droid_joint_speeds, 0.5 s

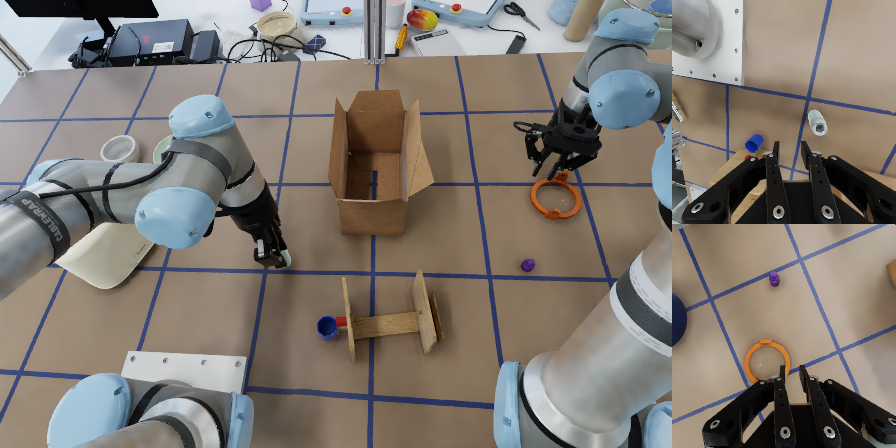R joints 76 -74 109 -118 -89 -172, 524 -369 85, -13 5 -99, 39 92 0, 26. L joints -94 -77 -132 -70 81 -104, 293 173 138, -17 -15 -97, 97 16 -19, 36. Camera 1 -2 775, 49 10 -87, 6 -100 -8

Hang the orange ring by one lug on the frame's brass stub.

[-0.01, 0.04, -0.01, -0.03, 0.00, -0.01, 0.68, 0.00, 0.00, 0.00, 0.00, 0.00, 0.00, 0.59]
